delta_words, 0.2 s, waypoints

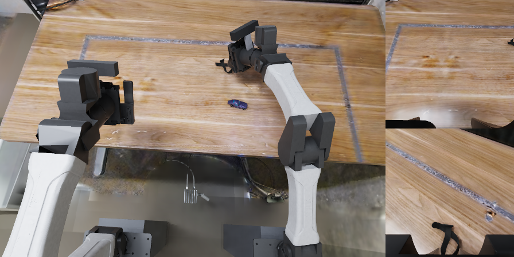R 160 736 546, -46 61 65, 82 1 57, 28. L -190 570 275, 4 69 73, 100 0 -5, 74. Camera 797, 1 93 36, 100 -2 0

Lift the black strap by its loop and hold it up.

R left 2 up 1 near 1 tipaway 0 close 1 L right 0
